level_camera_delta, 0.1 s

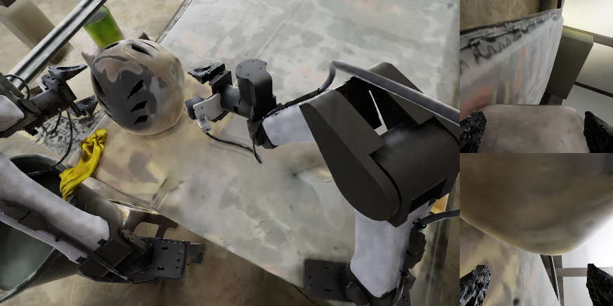R -110 459 361, -82 23 52, -5 -94 34, 82. L -407 477 406, 54 29 79, -2 -93 36, 83. Camera 552, -6 93 37, 100 6 0

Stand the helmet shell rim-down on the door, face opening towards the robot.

R495489503505500503501 L500500500500500500499
